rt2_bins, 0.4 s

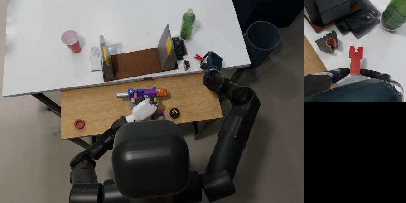R 607 -324 52, 50 46 -73, 80 -57 19, 14, tips -19 98 156, -25 138 169, -25 101 110, -42 106 103, -57 111 98. L 407 -57 62, 69 -49 -53, -6 -77 64, 15, tips 7 96 164, 3 128 176, 26 102 112, 42 102 104, 58 110 101. Camera 7 -12 1219, 32 -2 -95, -11 -99 -1

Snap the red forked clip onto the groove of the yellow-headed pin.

0 125 136 129 121 124 143 255 128 128 128 128 128 128 128 128 128 128 128 128 128 128 128 128 128 128 128 128 128 255 128 128 128 128 128 128 128 128 128 128 128 128 128 128 128
